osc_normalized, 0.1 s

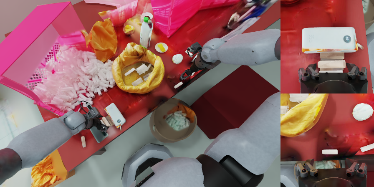R 356 -511 153, 17 0 -98, -1 -100 0, 85. L 442 45 29, 1 -31 -95, -100 -1 0, 81. Camera 173 -32 907, 31 -23 -92, -59 -81 0

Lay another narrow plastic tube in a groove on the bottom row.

[0.000, 0.000, 0.000, 0.000, 0.000, 0.000, -0.89, -0.006, -0.001, 0.048, 0.000, 0.000, 0.000, -0.93]
